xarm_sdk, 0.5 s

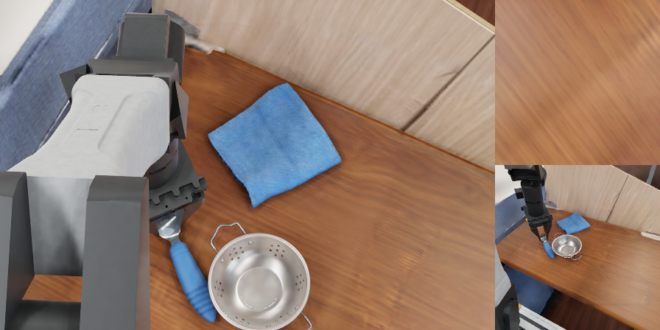R 305 148 13, 13 17 -98, 81 -59 1, 21. Camera 45 -93 779, 41 23 -88, 49 -87 0
arm.set_servo_cartesian([305.0, 147.8, 13.1, 179.6, -12.2, 54.2])
arm.set_gripper_position(241)

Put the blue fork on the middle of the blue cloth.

arm.set_servo_cartesian([281.2, 154.4, 75.0, 181.5, -8.3, 56.3])
arm.set_gripper_position(0)
